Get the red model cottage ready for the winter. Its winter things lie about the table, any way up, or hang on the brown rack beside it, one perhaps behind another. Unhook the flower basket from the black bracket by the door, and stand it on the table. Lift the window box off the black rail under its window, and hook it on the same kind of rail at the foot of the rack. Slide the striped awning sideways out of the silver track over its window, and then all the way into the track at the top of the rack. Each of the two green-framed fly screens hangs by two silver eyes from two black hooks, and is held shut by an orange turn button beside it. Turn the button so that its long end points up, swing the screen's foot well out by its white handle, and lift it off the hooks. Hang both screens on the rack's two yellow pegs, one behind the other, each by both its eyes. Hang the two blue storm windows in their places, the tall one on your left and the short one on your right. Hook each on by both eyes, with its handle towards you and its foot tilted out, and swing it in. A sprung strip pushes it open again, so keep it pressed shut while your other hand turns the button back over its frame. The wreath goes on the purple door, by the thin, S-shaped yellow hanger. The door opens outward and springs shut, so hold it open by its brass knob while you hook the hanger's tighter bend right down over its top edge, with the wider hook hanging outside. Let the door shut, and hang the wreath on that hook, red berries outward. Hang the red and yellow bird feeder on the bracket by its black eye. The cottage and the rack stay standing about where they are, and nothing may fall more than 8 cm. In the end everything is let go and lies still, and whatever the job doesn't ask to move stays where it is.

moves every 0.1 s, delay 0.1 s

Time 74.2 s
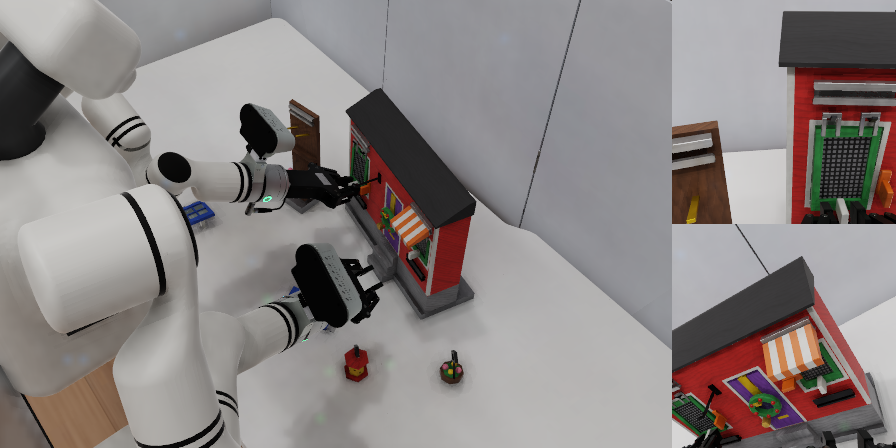C547 R510712424556546569548550428022e471662315 L504723479576547544550500413016e406657473

L501501499500500500495
L501500499500500500495
L500500499500501500495
L500500499500500500495
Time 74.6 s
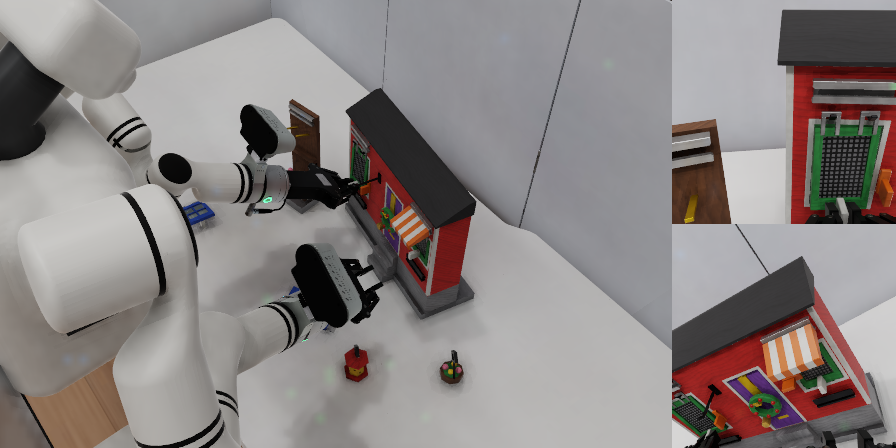C547 R510712424556546569548550428022e471662315 L505723479576547544550500413010e407657473

L500500500500500500495
L500500500500500500495
hold
hold
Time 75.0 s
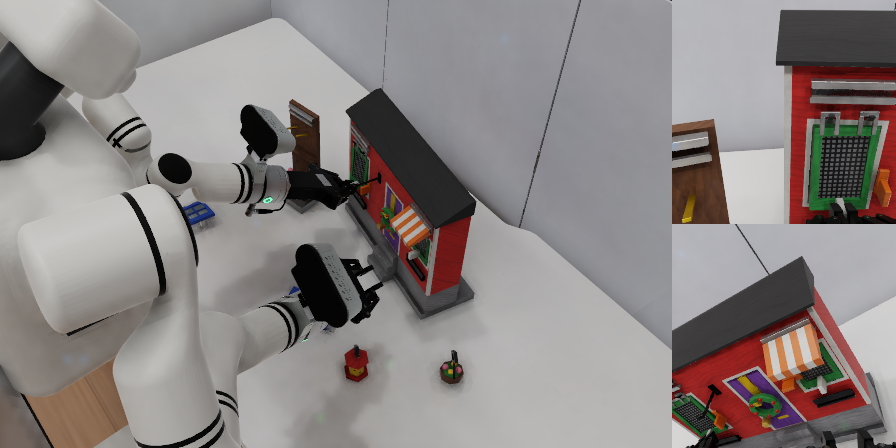C547 R510712424556546569548550428022e471662315 L505723479576547544550500413005e406657473

L498500500499502502508
L497499499498503504500
L495499498496504507500
L494498497494506509500
L491497496493504512500
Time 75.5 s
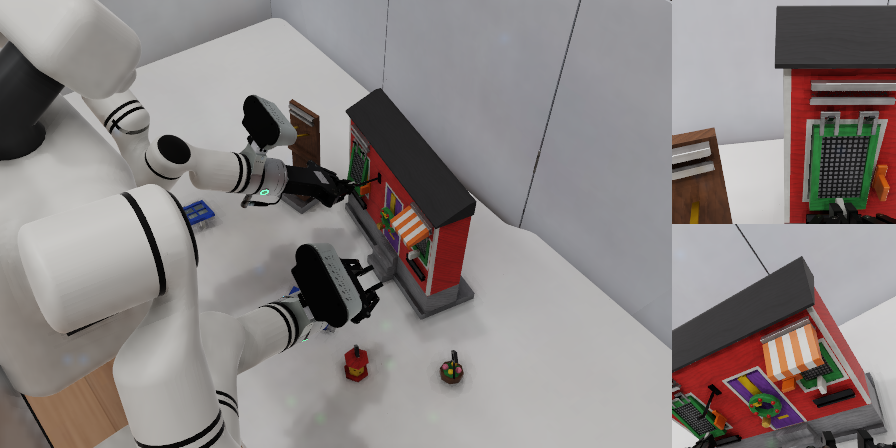C547 R510712424556546569548550428022e471662315 L503722478575555538545500411006e406653478

L489496495492501515500
L490495494492499515500
L491494495493499514500
L493495496495500510500
